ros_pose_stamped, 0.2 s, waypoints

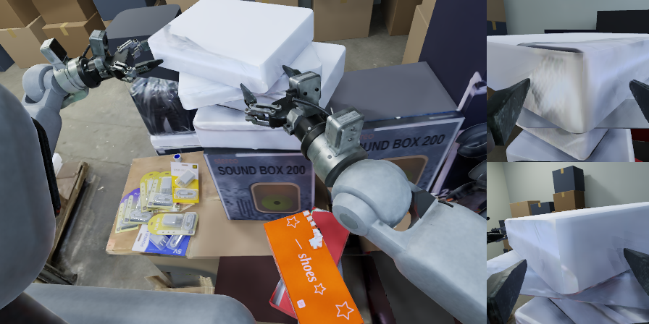R 490 -120 580, 84 54 10, 54 -84 0, 88. L 613 115 583, 20 -97 10, -98 -21 0, 88. Camera -4 -193 921, 63 19 -75, 11 -98 -16
right_pose: {position: {x: 0.4905, y: -0.1203, z: 0.5799}, orientation: {x: -0.645, y: -0.189, z: -0.710, w: 0.208}}
right_gripper: {position: 0.0882}
left_pose: {position: {x: 0.6131, y: 0.1145, z: 0.5834}, orientation: {x: 0.519, y: -0.423, z: 0.577, w: 0.468}}
left_gripper: {position: 0.0882}

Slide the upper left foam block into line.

right_pose: {position: {x: 0.4893, y: -0.1170, z: 0.5887}, orientation: {x: -0.643, y: -0.192, z: -0.711, w: 0.211}}
left_pose: {position: {x: 0.5956, y: 0.1074, z: 0.5910}, orientation: {x: 0.533, y: -0.404, z: 0.592, w: 0.451}}
